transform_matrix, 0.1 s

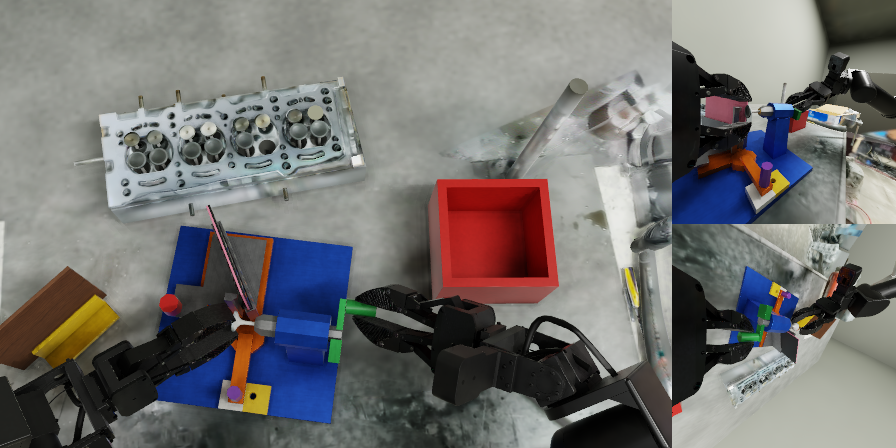R 329 -39 135, 44 75 -48, 86 -20 47, 19. L 328 138 130, 45 -88 -16, -23 6 -97, 39. Camera 156 16 993, 32 -3 -95, -9 -100 0
right matrix: -0.261 0.858 0.442 0.329 0.626 -0.199 0.754 -0.039 0.735 0.473 -0.485 0.135; gripper: 0.019
left matrix: -0.862 -0.232 0.450 0.328 -0.475 0.060 -0.878 0.138 0.177 -0.971 -0.162 0.130; gripper: 0.039

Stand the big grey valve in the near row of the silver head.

right matrix: -0.259 0.859 0.442 0.329 0.626 -0.199 0.754 -0.039 0.736 0.472 -0.486 0.135; gripper: 0.000
left matrix: -0.863 -0.237 0.446 0.325 -0.471 0.058 -0.880 0.133 0.183 -0.970 -0.161 0.130; gripper: 0.034
